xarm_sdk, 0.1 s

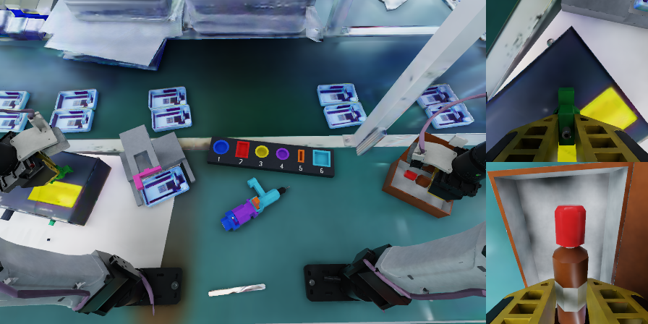R 198 -445 57, -1 -2 -100, 83 -55 0, 24. L 230 409 103, 17 -21 -96, -79 -61 -1, 12. Camera 22 2 590, 41 -1 -91, -2 -100 0
right.set_servo_cartesian([198.3, -444.9, 56.9, 179.8, 1.0, 56.4])
right.set_gripper_position(213)
left.set_servo_cartesian([229.7, 408.5, 103.0, -179.5, -15.4, -52.6])
left.set_gripper_position(104)

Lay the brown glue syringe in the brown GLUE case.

right.set_servo_cartesian([197.8, -441.9, 42.0, 179.7, 1.0, 56.5])
right.set_gripper_position(68)
left.set_servo_cartesian([229.0, 408.8, 97.3, -179.1, -15.4, -52.5])
left.set_gripper_position(0)
